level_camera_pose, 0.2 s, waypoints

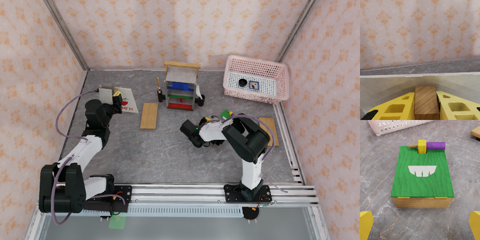R 192 893 481, 60 47 65, 73 1 -69, 93. L -283 709 551, 13 15 98, 99 0 -13, 18. Camera 939, 1 86 50, 100 -1 0
R548723370560547565573501431093 L429677388513515598599500487018

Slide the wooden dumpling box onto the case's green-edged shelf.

R552727376560548565573501432093 L430677388513515598599500487000
